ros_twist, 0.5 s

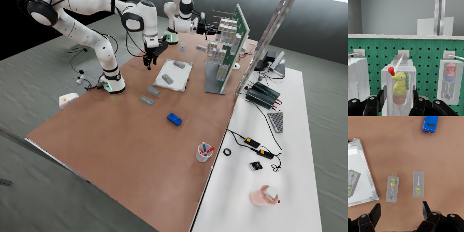R 351 -468 316, -1 0 -100, 2 -100 0, 72. L 637 35 444, 94 33 -1, 33 -94 1, 46. Camera 851 -1152 876, -24 55 -80, 88 47 6

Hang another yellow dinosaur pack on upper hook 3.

right_twist: {linear: {x: 0.000, y: 0.000, z: 0.000}, angular: {x: 0.00, y: 0.00, z: 0.00}}
right_gripper: {position: 0.072}
left_twist: {linear: {x: 0.025, y: 0.009, z: -0.001}, angular: {x: 0.00, y: 0.00, z: 0.00}}
left_gripper: {position: 0.006}
